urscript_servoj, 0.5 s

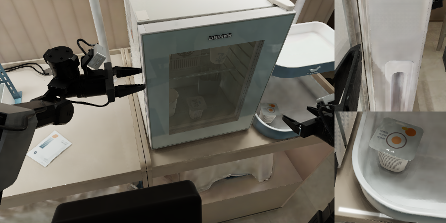R joints -47 120 -33 -51 50 -32, 369 -526 154, 94 14 -31, 16 -99 3, 90. L joints -25 140 -100 -41 -64 -4, 435 -47 324, 2 -100 -3, -100 -1 -1, 55. Camera -50 -19 731, 66 -14 -74, -20 -98 0
servoj([-0.8157, 2.0921, -0.5845, -0.8931, 0.8750, -0.5622]) # right
rq_move(5) # right
servoj([-0.4383, 2.4431, -1.7458, -0.7117, -1.1251, -0.0674]) # left
rq_move(101) # left

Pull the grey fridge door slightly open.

servoj([-0.7681, 2.3017, -0.9956, -0.4520, 0.9346, -0.7758]) # right
rq_move(20) # right
servoj([-0.4815, 2.3933, -1.6278, -0.7680, -1.0744, -0.0624]) # left
rq_move(102) # left
